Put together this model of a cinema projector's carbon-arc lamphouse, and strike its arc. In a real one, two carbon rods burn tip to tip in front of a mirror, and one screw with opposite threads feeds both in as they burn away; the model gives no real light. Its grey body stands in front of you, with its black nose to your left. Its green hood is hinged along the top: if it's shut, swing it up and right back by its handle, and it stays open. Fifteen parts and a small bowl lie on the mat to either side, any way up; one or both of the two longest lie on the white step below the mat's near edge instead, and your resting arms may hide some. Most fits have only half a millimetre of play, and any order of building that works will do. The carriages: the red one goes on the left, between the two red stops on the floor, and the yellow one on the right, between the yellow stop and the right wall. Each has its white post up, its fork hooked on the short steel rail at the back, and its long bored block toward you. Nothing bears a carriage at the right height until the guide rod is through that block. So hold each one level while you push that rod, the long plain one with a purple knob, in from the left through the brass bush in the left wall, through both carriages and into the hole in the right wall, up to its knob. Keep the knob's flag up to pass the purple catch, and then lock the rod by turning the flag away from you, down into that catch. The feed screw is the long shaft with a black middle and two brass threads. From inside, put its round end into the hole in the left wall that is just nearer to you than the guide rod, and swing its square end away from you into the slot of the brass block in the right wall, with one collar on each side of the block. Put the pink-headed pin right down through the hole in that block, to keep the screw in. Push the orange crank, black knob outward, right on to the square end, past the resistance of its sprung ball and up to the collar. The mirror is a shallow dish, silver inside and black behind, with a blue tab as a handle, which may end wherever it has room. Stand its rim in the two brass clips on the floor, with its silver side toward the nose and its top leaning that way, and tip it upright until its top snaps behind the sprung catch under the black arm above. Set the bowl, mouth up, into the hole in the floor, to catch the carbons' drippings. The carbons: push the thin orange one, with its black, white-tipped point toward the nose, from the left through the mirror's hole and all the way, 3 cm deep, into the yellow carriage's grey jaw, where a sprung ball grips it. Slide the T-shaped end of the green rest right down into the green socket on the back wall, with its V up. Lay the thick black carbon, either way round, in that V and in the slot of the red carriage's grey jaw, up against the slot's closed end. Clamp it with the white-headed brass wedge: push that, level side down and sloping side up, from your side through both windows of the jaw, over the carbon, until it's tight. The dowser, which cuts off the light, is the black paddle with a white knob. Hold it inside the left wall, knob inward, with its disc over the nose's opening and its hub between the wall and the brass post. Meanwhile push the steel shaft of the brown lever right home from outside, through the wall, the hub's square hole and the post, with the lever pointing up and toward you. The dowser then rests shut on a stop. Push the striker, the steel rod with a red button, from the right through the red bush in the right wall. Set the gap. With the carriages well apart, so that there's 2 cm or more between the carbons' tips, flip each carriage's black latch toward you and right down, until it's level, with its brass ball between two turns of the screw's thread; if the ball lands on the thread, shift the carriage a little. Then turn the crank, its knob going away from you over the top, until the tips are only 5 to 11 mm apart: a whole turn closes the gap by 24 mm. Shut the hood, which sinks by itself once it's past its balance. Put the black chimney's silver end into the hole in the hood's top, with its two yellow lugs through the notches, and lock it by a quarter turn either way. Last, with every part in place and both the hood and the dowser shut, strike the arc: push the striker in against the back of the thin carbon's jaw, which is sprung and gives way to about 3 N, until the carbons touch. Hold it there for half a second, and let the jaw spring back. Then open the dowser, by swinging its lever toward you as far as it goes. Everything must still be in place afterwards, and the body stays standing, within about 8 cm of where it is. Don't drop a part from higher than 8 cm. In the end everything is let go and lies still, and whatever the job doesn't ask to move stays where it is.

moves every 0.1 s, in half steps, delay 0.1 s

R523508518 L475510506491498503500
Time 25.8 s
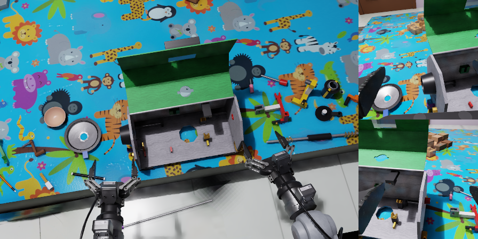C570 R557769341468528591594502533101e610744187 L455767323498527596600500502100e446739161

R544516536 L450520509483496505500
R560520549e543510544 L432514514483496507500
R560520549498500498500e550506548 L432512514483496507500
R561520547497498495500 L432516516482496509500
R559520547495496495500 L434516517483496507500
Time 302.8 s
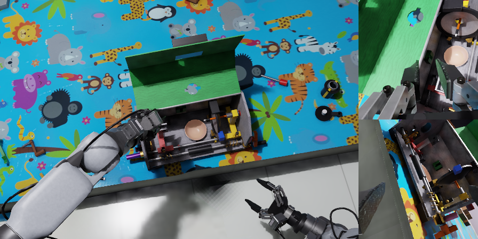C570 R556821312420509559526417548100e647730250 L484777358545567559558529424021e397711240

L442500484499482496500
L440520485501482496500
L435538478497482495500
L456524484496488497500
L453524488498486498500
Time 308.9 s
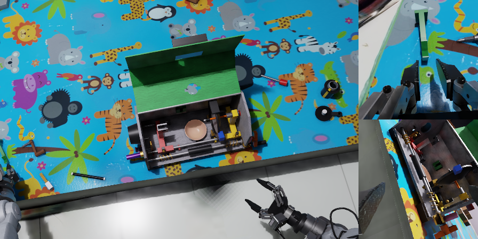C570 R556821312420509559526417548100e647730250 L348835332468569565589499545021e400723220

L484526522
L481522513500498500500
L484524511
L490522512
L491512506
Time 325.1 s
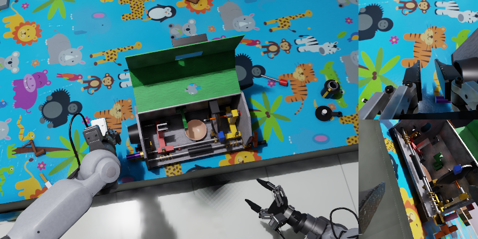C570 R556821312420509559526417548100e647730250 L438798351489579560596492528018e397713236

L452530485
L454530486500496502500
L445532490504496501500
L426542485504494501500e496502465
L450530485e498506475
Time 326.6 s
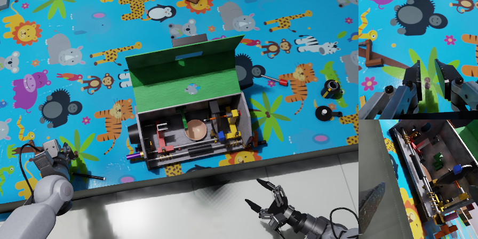C570 R556821312420509559526417548100e647730250 L401818346484573567592487537018e394711223

L428542481502494500500
L452528485
L453528488502494500500e508516491
L447532491504494499500e509522494
L432538484504494501500
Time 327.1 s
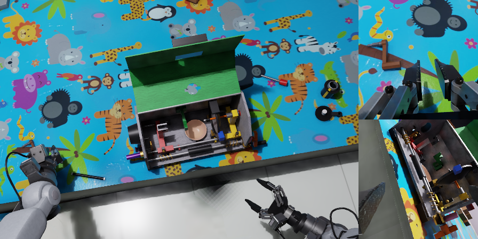C570 R556821312420509559526417548100e647730250 L389825345482571569591485539018e395714222

L448526487
L459522489502496500500
L467520494
L465520492502496500500
L469516492
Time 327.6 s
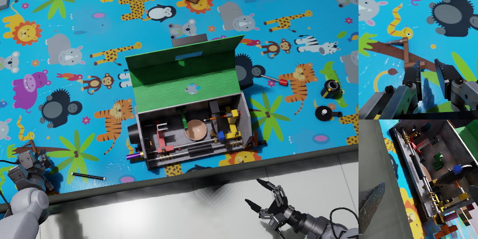C570 R556821312420509559526417548100e647730250 L378831343481569570590483541018e397717222

L477514492
L479510494
L483508495502498500500
L485508495
L485510493
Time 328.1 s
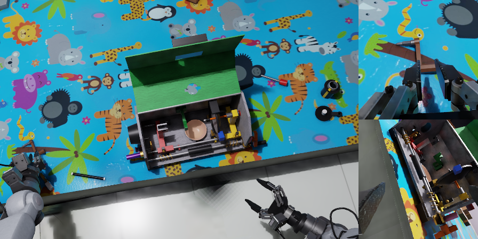C570 R556821312420509559526417548100e647730250 L373833342480568571589483542018e398718223

L485510495500496500500
L489508496
L496504497
L496502497
L498502498
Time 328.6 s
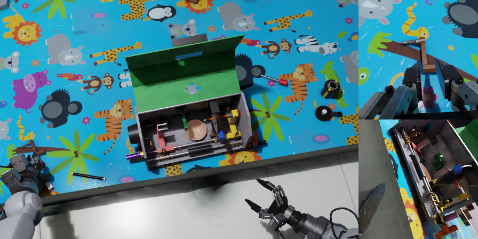C570 R556821312420509559526417548100e647730250 L371834342479568571589483543018e399720225

L498502498
L498500498
L498500498
hold
L499502496
L499500496
L498500498
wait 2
L493516515498502498500
L489528528496504497500
L482526531496502499500
L481522525496500499500
L484518520
L489514516
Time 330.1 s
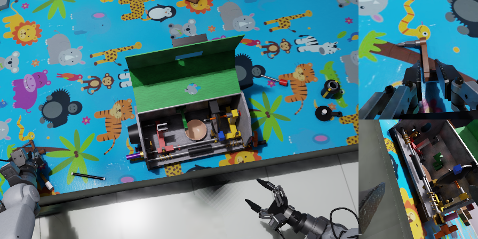C570 R556821312420509559526417548100e647730250 L369841348482570569589482542018e402725231

L492512511
L494512509
L494510509
L494510511
L494510511
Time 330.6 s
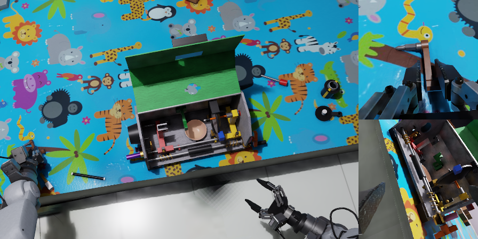C570 R556821312420509559526417548100e647730250 L368844350482570569589482542018e405728235

L497506508
hold
hold
hold
hold
L500500500500502500482
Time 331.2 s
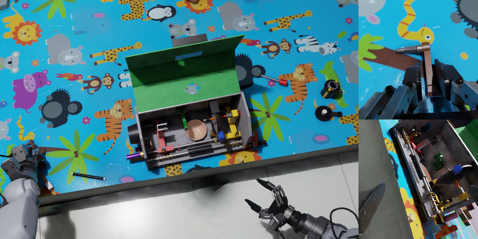C570 R556821312420509559526417548100e647730250 L367844351481570569589482542018e406729237

L500500500500502500482
L498500500500500500490
L500500500500500500493
L500500500500500500493
L500500500500500500493
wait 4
R477464506490502498460 L500470500
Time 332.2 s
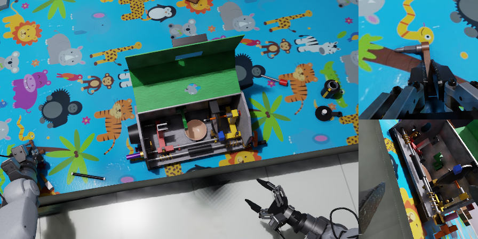C570 R556821312420509559526417548100e648729250 L367845351482570569589482541008e406728237

R453428512482502497460 L500442500
R441408512484500501460 L514438502499506504493
R441418510487500504469 L532450504498514510493
R450428509489502502481 L544460504498518512493
R454432510488502500491 L543468499498520512493
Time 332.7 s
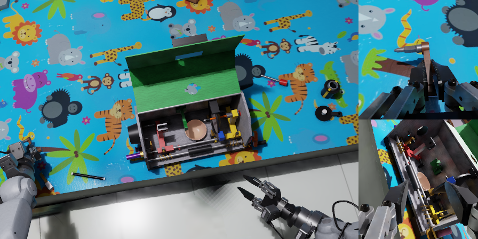C570 R547806316422521559525424560042e655716252 L370833350482571568593490535008e400720231

R452430510488500500500 L543472497498520514493
R453428512488500500500 L541476495497520516493
R454430510488502500500 L543474497497522516493
R454428510488502500500 L541474497497520516493
R452430510487500502500 L541474497497520516493
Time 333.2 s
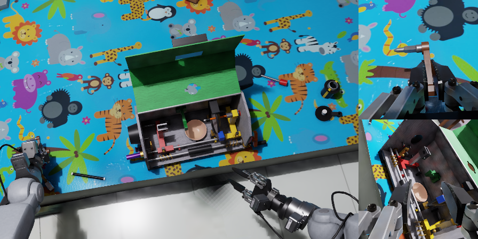C570 R536791318424531558525432569040e658707254 L379827349484571569598505518008e396714227

R453428512490500500500 L545476496497520516493
R455430512490502500500 L543474495499520516493
R456430510488502500500 L543474495500520514493
R456430510488500500500 L541476495499520516493
R453426512490500500500e498504502 L539474497499520516493e495492485
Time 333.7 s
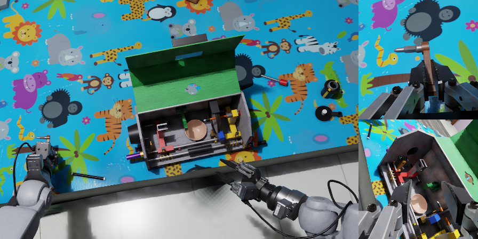C570 R527778320426538555525440576040e659703255 L388822348486570570598519501008e394710225

R455430512490502500500e495512503 L541476495500520514493e495492485
R471454505 L548470492501522518493
R488478500 L557468490500526524493
L565466491502530525493
L564462493504530523493
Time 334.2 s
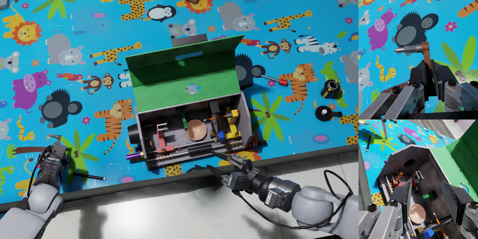C570 R521767322426541553526444579040e659704256 L399815346487567573591538481008e392707222

L561466490504528525493
L563464491504528525493
L563464491504528523493
L560464492506528523493
L561464490508528524493
